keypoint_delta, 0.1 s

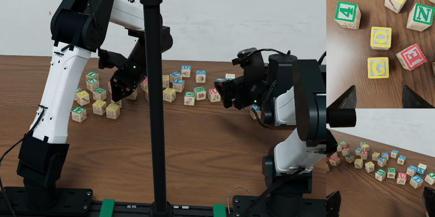R 173 506 898, -44 18 88, 88 -8 46, 87. L -121 614 1009, -44 88 16, 37 2 93, 49. Camera 695, 0 55 84, 100 0 0

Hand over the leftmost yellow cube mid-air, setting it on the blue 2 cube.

R500500500504500502496500498 L511515494470479515469480506
